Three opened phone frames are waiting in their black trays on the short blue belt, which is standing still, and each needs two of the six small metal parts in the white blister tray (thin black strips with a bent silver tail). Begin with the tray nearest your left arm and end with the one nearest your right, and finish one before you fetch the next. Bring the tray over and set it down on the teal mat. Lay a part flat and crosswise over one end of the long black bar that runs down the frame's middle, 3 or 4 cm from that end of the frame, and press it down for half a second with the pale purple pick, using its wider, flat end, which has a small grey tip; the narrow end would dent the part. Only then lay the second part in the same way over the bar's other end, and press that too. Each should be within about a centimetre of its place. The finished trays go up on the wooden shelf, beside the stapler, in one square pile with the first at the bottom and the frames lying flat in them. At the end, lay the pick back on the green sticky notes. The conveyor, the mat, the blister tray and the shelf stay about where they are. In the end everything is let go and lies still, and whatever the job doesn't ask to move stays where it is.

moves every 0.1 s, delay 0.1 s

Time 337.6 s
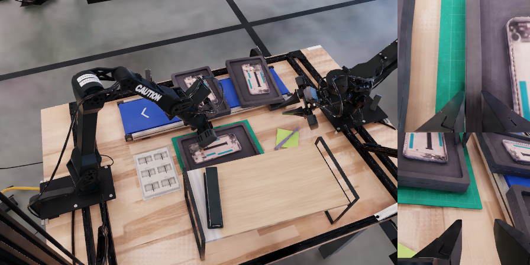C553 R570698424410544498484471594023 L513716415554582517530500404011

L500504499
L500502500
hold
L500499500501500500514
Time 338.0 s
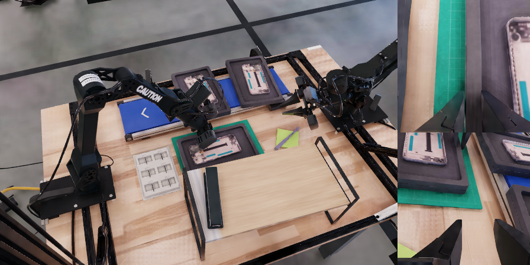C553 R570698424410544498484471594023 L513717414554582516530500404011

L500499500500500501513
L499500500500500500511
hold
L499497500
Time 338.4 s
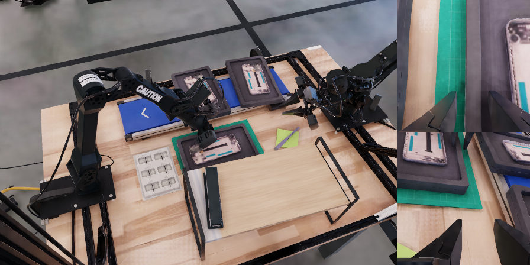C553 R570698424410544498484471594023 L513717414554582517530500404022

L500492500
L501487500
L501485499
L499485500
